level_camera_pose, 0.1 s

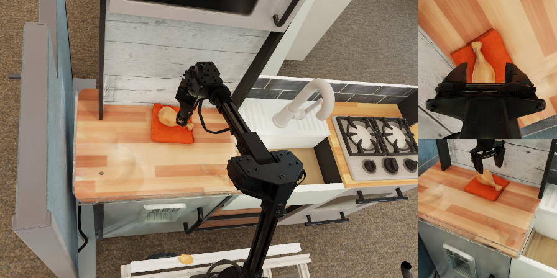R 139 651 425, 0 100 0, -41 0 -91, 48. Camera 876, 25 84 47, 96 -29 0
R535663356500600500459500409048

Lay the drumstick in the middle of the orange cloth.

R534662356499600503459502409049
